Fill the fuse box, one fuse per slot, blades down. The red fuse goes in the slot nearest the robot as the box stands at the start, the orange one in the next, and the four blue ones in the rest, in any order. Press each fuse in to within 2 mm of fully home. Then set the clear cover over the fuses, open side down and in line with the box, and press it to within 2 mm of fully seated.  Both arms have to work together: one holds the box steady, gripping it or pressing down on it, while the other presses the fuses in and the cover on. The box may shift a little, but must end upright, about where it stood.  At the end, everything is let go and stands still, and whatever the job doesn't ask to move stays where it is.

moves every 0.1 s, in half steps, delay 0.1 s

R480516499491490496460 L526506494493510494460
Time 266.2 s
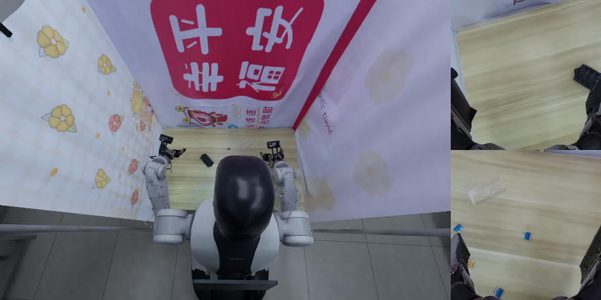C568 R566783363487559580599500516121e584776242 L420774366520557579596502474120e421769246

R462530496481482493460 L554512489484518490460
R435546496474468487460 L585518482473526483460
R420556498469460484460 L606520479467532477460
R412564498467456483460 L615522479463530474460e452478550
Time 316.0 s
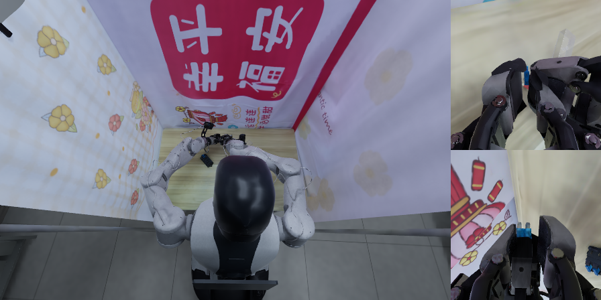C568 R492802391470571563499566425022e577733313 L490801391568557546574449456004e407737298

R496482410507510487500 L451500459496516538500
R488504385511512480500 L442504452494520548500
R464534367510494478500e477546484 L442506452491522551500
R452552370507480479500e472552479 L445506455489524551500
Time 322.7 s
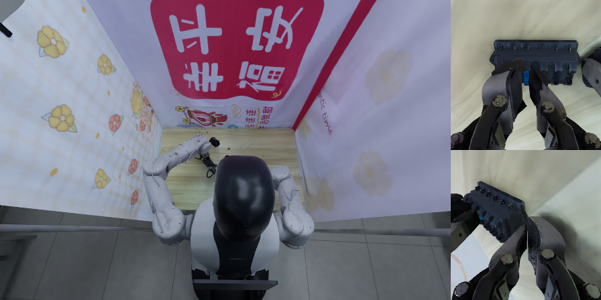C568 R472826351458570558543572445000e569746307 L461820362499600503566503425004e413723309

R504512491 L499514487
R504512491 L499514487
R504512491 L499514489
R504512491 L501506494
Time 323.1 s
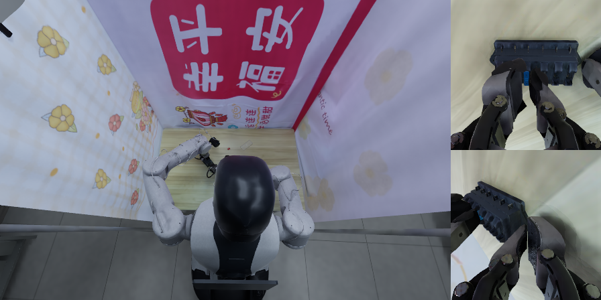C568 R472826351458570558543572445000e569746307 L461820362499600503566503425004e413723309

R504512491 L502500499
R504512491
R504512491 L501502496
R506512491 L501502496
R504512491 L503502497
R504512491 L501502496
R504512491 L501502496
R504512491 L503502497
R504512491 L501502496
R506498493 L500492498500500500514
R506484493500500500500 L500482500500500500506
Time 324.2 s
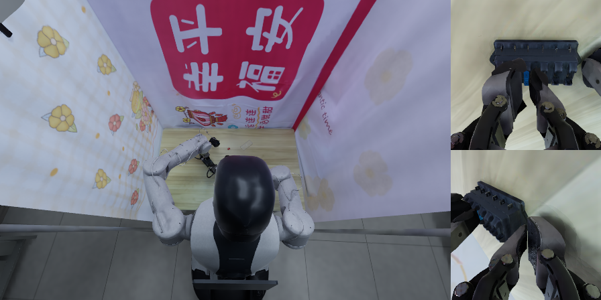C568 R473826350458571557543571444000e572744308 L462819362499600503565503424008e412722309

R525466500505490495500 L512462509506490493500
R542452504507480489500 L519446521514478487500
R571456504512462478500 L538440536524466477500
R582460496518448471500e587428514 L551444544533456469500
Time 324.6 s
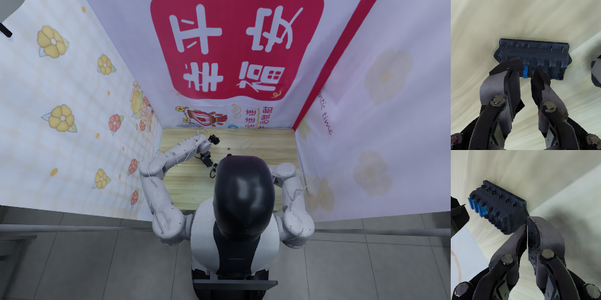C568 R482819349455572553561568460000e581736310 L467809367509598516579503439008e408722306

R591470490520444468500e585426507 L557452545536456464500
R588476485518444469500 L558460541536458462500
R589482483516442469500 L560466542539462460500
R590484486516442469500 L560470540541466461500
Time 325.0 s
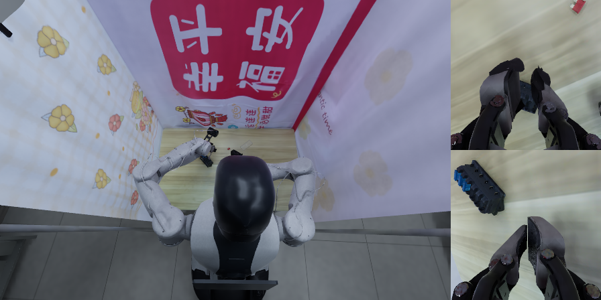C568 R500815345451576542584555499000e594720311 L480800378525584549593493464008e404728301

R593488482518442469500 L551476534536472464500
R594490480518442469500e545428485 L546482530533478467500e513572466
R594492478516442469500e542434480 L536488521524484477500e515558473
R596494479516442471500 L524498510514490485500
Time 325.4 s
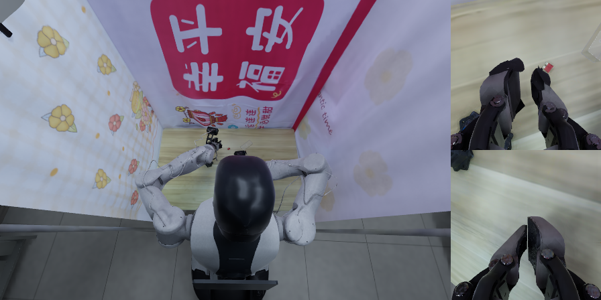C568 R516814341452582532586536537000e601706310 L487796383531566568595482474008e404736296

R599496476516440471500 L511498507508496494500
R606498473514442470500 L501500504
R608502472514440470500e525446473
R613504471514440470500e528456470 L499498504
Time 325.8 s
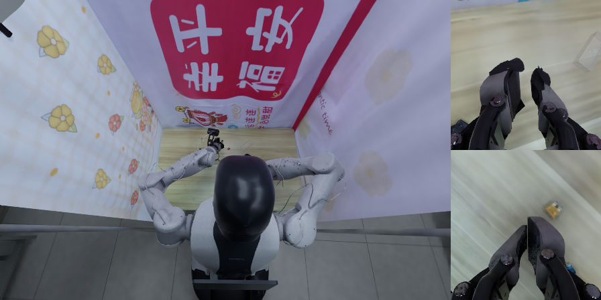C568 R539814334458589520561511578000e606693305 L489796384532563571595480475008e405740295

R604508471510448476500 L499498504
R596510473507454479500
R569514480504468484500
R547514487502480490500
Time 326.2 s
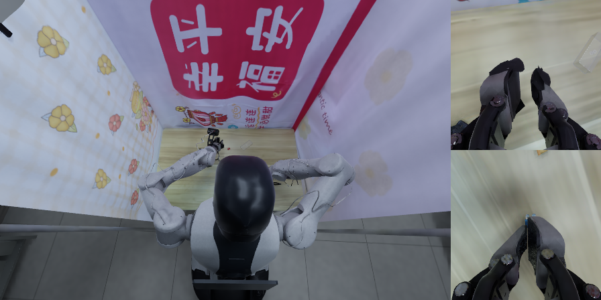C568 R555817329465593513537501593000e609689302 L489796384532563571595480475008e405740295

R520508495501490496500e507504496
R507502498e507504496
hold
hold
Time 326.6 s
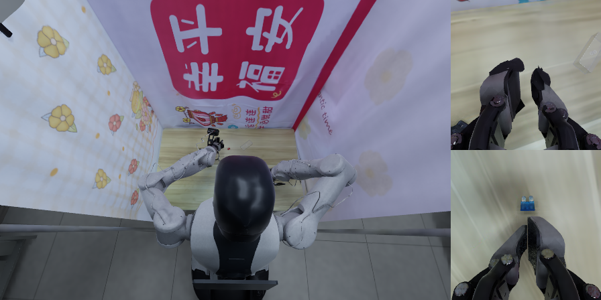C568 R558818329466593513535500594000e610689302 L489796384532563571595480475008e405740295

hold
R491506502500498500528
R486514505499498498528
R483522508499498498522
R481524510500500498505
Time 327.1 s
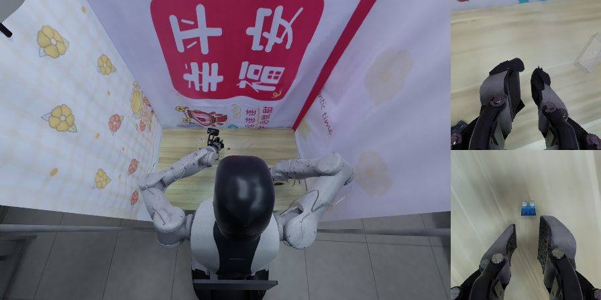C568 R555820330467594512534500594028e608691304 L489796384532563571595480475008e405740295

R484522506
R489512501
R495512503
R495514505
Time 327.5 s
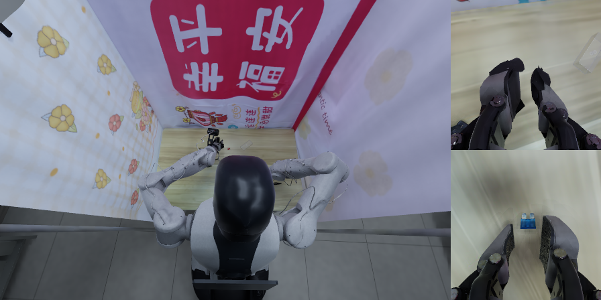C568 R553823331467594512534500594028e606693306 L489796384532563571595480475008e405740295

R493514504
R493512502
R495508503500500498500
R496510501
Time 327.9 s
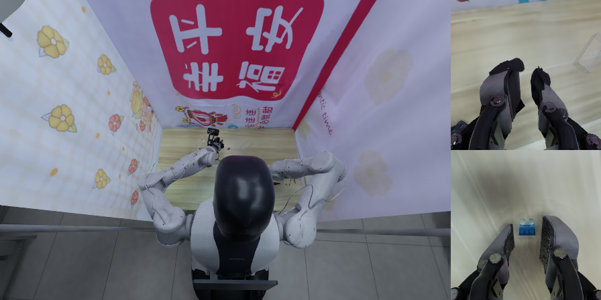C568 R552826331468594512534500594028e605695307 L489796384532563571595480475008e405740295

R498512501
R500508502
hold
hold
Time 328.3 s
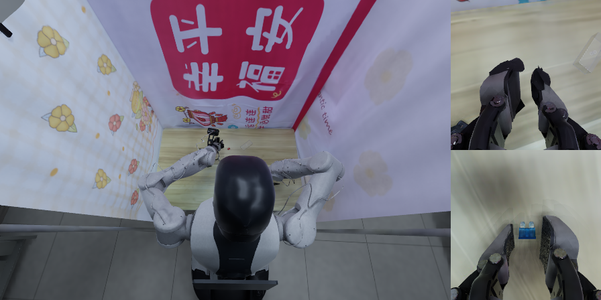C568 R553827331468594512534500594028e604696308 L489796384532563571595480475008e405740295

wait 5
R498502500500500500494
R498502500500500500494
R500500500500500500488
R500496498498500500488
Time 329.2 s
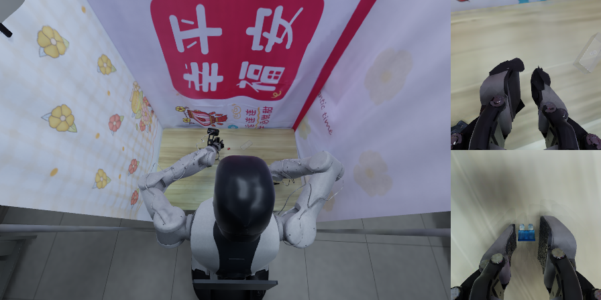C568 R552827331468594512534500594019e604696308 L489796384532563571595480475008e405740295

R491474512493508502489
R479454526490518506491 L500498502
R457444557485536511494 L499498504
R443448572476550514494 L499498506
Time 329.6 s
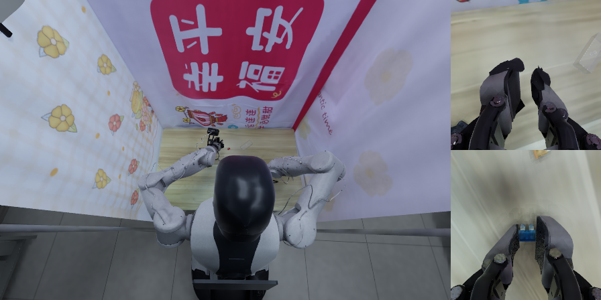C568 R548820335466594508548510587017e604695307 L489796385531563571595480475008e405740295

R434454580474554520504e499526506 L499498504499502498500
R434464574474552522500e498538508 L499496504
R439472571473554524500 L497498505
R439476571473554524500 L497498505
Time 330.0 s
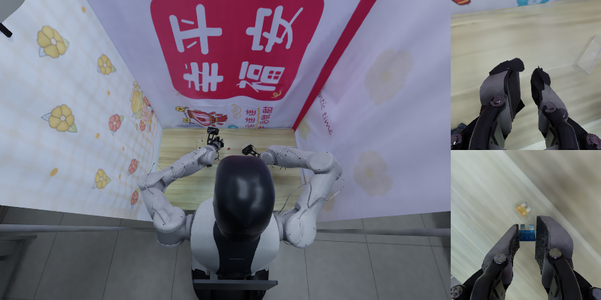C568 R533811352453588506576537554017e602700309 L488795386533563571595479475008e405739295

R442480566475552525500 L499498504
R443482564475550527500 L499498504
R446484560474552529500 L501498504
R446486560476552529500e494558500 L501500504
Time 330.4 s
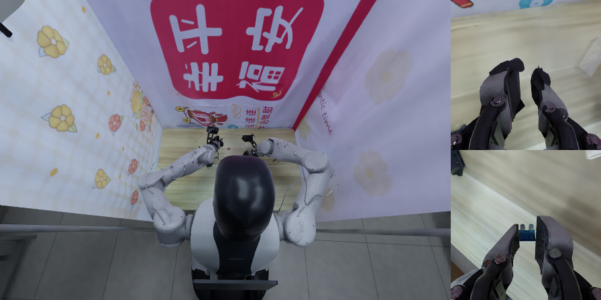C568 R521807365440579511579559515017e600709311 L488795387532563571595479475008e405739295

R446488557476552529500e494560499 L501498504
R445486556476552531500 L501500504500502498500
R449488555478552531500 L501498504
R447488553480552532500 L499500506
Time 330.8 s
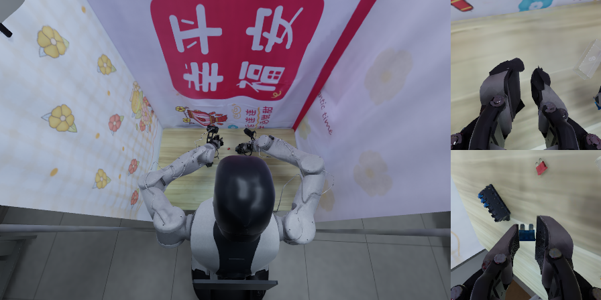C568 R512804376430568522566573480017e598718311 L488794388533562571594479474008e406739296

R450490551478552531500 L499502504
R447490548478550531500 L501500504
R447490546480550532500e478564490 L503502505
R447492544479550534500e474566487 L503502505
